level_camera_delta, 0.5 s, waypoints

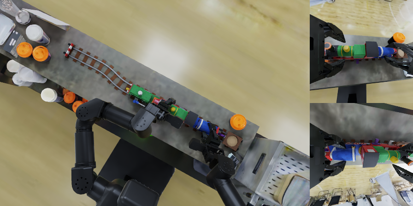R 287 1345 -34, 1 82 58, 39 -54 75, 49. L 85 1316 65, 35 93 9, -46 26 -85, 70. Camera 1438, 0 100 8, 100 0 0

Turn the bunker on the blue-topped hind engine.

R500501497521500489493 L500500500500500500500
